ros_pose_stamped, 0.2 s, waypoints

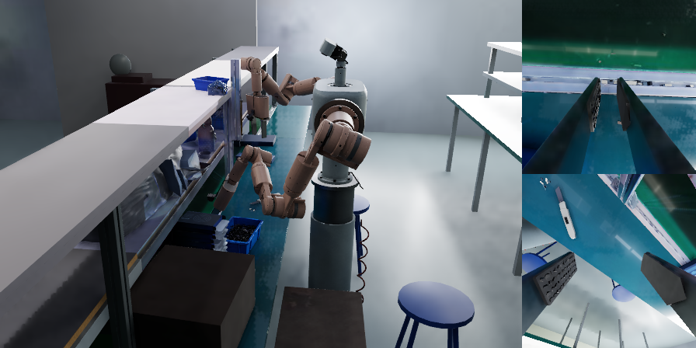R 359 -430 268, -5 1 -100, 63 -77 -4, 82. L 482 50 37, 46 -1 -89, 4 -100 4, 19. Camera 41 1769 873, 13 -93 -34, -99 -14 0
right_pose: {position: {x: 0.3588, y: -0.4304, z: 0.2677}, orientation: {x: -0.941, y: -0.336, z: 0.022, w: 0.015}}
right_gripper: {position: 0.0818}
left_pose: {position: {x: 0.4820, y: 0.0504, z: 0.0368}, orientation: {x: 0.971, y: 0.023, z: 0.236, w: 0.013}}
left_gripper: {position: 0.0188}

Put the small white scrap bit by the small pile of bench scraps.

right_pose: {position: {x: 0.3590, y: -0.4305, z: 0.2677}, orientation: {x: -0.941, y: -0.336, z: 0.023, w: 0.015}}
left_pose: {position: {x: 0.5014, y: 0.0561, z: 0.0250}, orientation: {x: 0.945, y: 0.006, z: 0.327, w: 0.002}}
left_gripper: {position: 0.0175}
